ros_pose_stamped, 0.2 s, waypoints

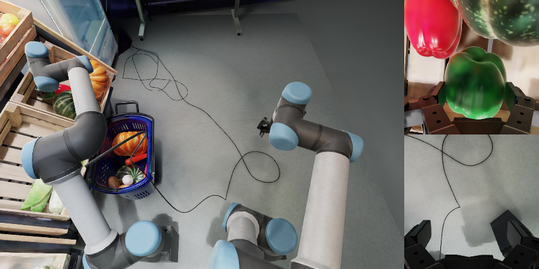R 334 -249 630, 3 -2 -100, -66 -75 -1, 85. L 677 837 597, 9 50 -86, -99 -3 -13, 64. Camera -96 24 1362, 54 1 -84, -1 -100 -2
right_pose: {position: {x: 0.3335, y: -0.2494, z: 0.6295}, orientation: {x: 0.935, y: -0.354, z: 0.019, w: 0.002}}
right_gripper: {position: 0.0850}
left_pose: {position: {x: 0.6773, y: 0.8368, z: 0.5966}, orientation: {x: -0.705, y: 0.658, z: 0.142, w: 0.223}}
left_gripper: {position: 0.0641}

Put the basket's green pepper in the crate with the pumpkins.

left_pose: {position: {x: 0.6778, y: 0.8425, z: 0.5744}, orientation: {x: -0.705, y: 0.659, z: 0.142, w: 0.222}}
left_gripper: {position: 0.0251}
